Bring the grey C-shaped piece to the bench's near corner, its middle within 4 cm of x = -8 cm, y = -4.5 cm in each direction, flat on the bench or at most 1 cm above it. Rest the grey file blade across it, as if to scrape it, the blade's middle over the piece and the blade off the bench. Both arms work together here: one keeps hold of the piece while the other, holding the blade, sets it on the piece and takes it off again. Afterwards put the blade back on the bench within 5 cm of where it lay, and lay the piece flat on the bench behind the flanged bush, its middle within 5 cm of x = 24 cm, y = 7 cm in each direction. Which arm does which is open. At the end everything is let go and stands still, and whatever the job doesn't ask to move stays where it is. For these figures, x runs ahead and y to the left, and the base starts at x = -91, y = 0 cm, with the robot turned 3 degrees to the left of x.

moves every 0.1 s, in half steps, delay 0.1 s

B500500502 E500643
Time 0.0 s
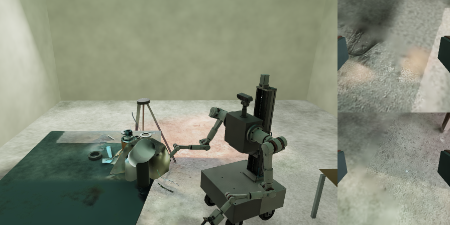C520 R463850788431566472460498592079e598811849 L560864613432568472459496591079e698814665 E500519

L500500496 E500643
L498500495 E500600
L500500496 E500530
L499500497
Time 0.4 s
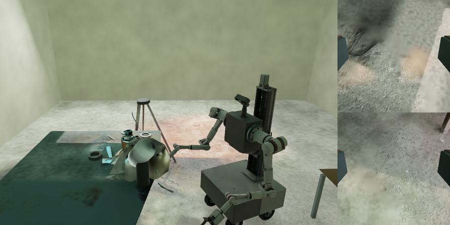C520 R463850787431566472460498592079e598811849 L560864613432568472459496591079e698814665 E500540

L498500499
R500486500e500486500 L500486500e500486500
R500472500e500472500 L500472500e500472500
R500464500e500464500 L500464500e500464500
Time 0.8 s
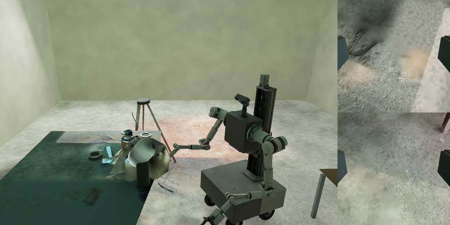C520 R463848787431566472460498592079e598809849 L560862613432568472459496591079e698812665 E500540

R500464500e500464500 L501464498e500464500
R500464500e500464500 L500464500e500464500
R500464500e500464500 L500464500e500464500
R500464500e500464500 L500464500e500464500
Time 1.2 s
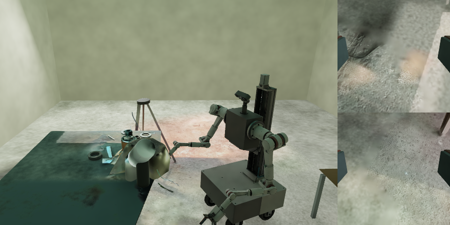C520 R463841787431566472460498592079e598802849 L560855613432568472459496591079e698805665 E500540

R500464500e500464500 L500464500e500464500
R500464500e500464500 L500464500e500464500
R500464500e500464500 L500464500e500464500
R500464500e500464500 L500464500e500464500
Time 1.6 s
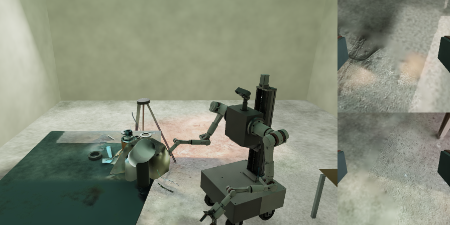C520 R463834787431566472460498592079e598795849 L560848613432568472459496591079e698798665 E500540

R500464500e500464500 L500464500e500464500
R500464500e500464500 L500464500e500464500
R500464500e500464500 L500464500e500464500
R500464500e500464500 L500464500e500464500
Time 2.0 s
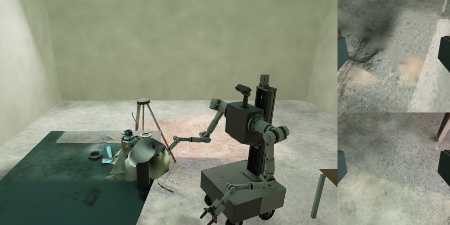C520 R463827787431566472460498592079e598788849 L560841613432568472459496591079e698791665 E500540

R500464500e500464500 L500464500e500464500
R500466500e500464500 L500464500e500464500
R500464500e500464500 L500464500e500464500
R500464500e500464500 L500464500e500464500
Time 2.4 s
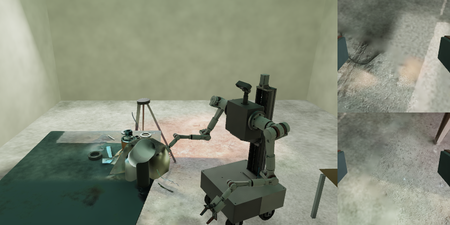C520 R463820787431566472460498592079e598781849 L560834613432568472459496591079e698784665 E500540

R500464500e500466500 L500464500e500466500
R500464500e500466500 L500464500e500466500
R500464500e500464500 L498464499e500464500
R501464498e500464500 L500464500e500464500
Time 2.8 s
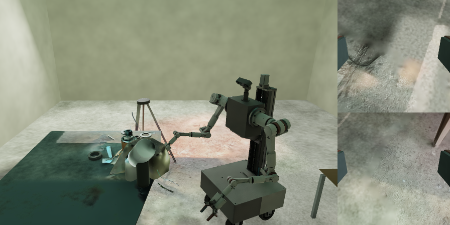C520 R463813787431566472460498592079e598774849 L560827613432568472459496591079e698777665 E500540

R500464500e500464500 L500464500e500464500
R500464500e500464500 L500466500e500464500
R500466500e500464500 L500464500e500464500
R500464500e500464500 L500464500e500464500
